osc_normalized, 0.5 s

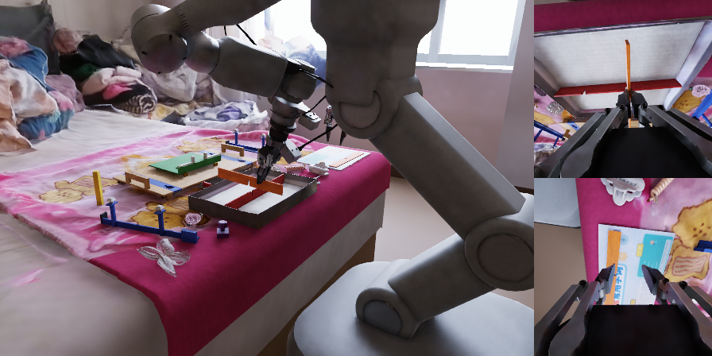R 289 -364 84, 10 7 -99, 98 16 11, 49. L 246 108 72, 39 4 -92, -9 100 0, 3. Camera -461 948 466, 59 -73 -33, -78 -63 0

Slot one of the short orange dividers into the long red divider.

[-0.098, -0.098, -0.024, -0.045, 0.087, -0.131, 0.00, -0.002, -0.001, -0.002, 0.000, 0.000, 0.000, 1.00]
